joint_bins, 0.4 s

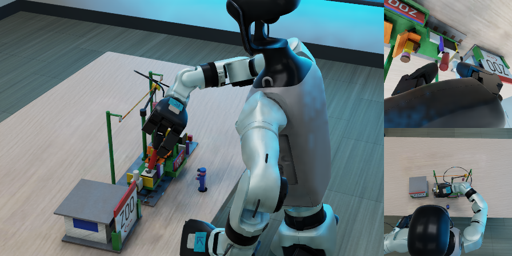R joints -67 -34 53 23 -90 -47 -48, 282 17 123, 31 34 -89, -60 80 10, 29, tips -11 63 126, -11 99 124, -47 42 56. L joints 39 76 -27 -9 -4 -32 39, 62 184 60, -6 -82 -57, 100 -7 0, 30, tips 11 60 126, 12 98 130, 46 40 54. Camera -291 1056 861, 37 -79 -50, -91 -42 0

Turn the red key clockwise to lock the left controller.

127 137 133 143 120 135 119 95 128 128 128 128 128 128 128 128 128 128 128 128 128 128 128 128 98 128 128 128 128 128 128 128 128 128
